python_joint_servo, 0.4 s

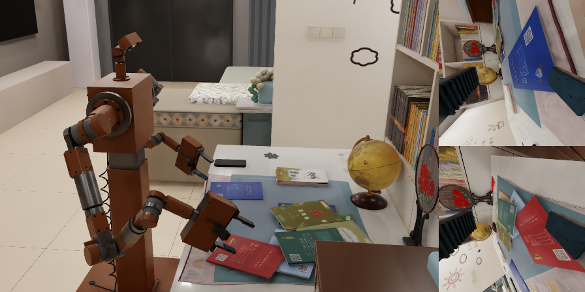R joints 116 -62 -52 -99 53 97 52, 516 -539 161, 79 29 -54, -51 -18 -84, 88. L joints -52 -84 148 -143 46 44 76, 316 141 82, 82 -46 -34, -29 17 -94, 88. Torso joints 65. Base. Head 0 52. Camera 601 -1718 877, -12 93 -34, 99 12 0
right.servo_j([2.025, -1.087, -0.908, -1.720, 0.930, 1.687, 0.902])
right.gripper.move(0.088)
left.servo_j([-0.901, -1.470, 2.581, -2.494, 0.803, 0.760, 1.332])
left.gripper.move(0.088)
torso.move(0.065)
base.move(0.000, 0.000, 0.000)
head.move(0.000, 0.908)

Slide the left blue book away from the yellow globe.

left.servo_j([-1.015, -1.486, 2.596, -2.485, 0.746, 0.881, 1.335])
head.move(0.000, 0.905)
